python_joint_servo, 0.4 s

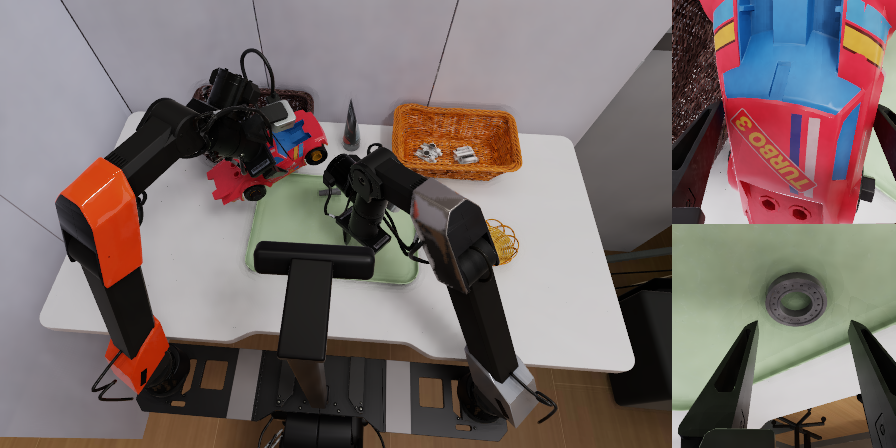R joints 44 127 -111 73 7 84, 255 -56 44, -11 9 -99, -64 -77 0, 53. L joints -30 107 -109 52 0 33, 378 126 201, 52 -31 -80, -79 -53 -30, 90. Camera -109 -34 799, 49 3 -87, 8 -100 1
right.servo_j([0.770, 2.214, -1.930, 1.268, 0.128, 1.469])
right.gripper.move(0.053)
left.servo_j([-0.516, 1.860, -1.903, 0.899, -0.001, 0.572])
left.gripper.move(0.090)

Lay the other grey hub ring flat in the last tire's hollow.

right.servo_j([0.773, 2.220, -1.864, 1.192, 0.128, 1.467])
right.gripper.move(0.054)
left.gripper.move(0.050)
